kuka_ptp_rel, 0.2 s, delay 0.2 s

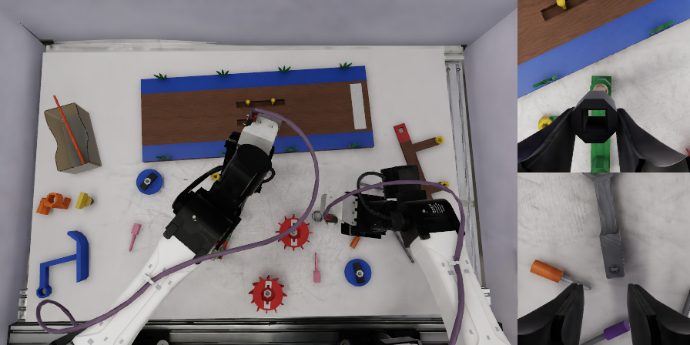R joints 6 99 73 -62 -23 -77, 307 -242 75, 1 39 -92, 99 -10 -4, 33. L joints -38 115 106 -37 -13 -13, 428 5 176, 66 -24 -71, -35 -94 -1, 26. Camera 310 -6 841, 13 -1 -99, 0 -100 1

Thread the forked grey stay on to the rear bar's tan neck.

R: PTP_REL {A1 0.04, A2 -0.02, A3 0.05, A4 0.08, A5 0.29, A6 0.22}
R: GRIP(34.5)
L: GRIP(14.2)
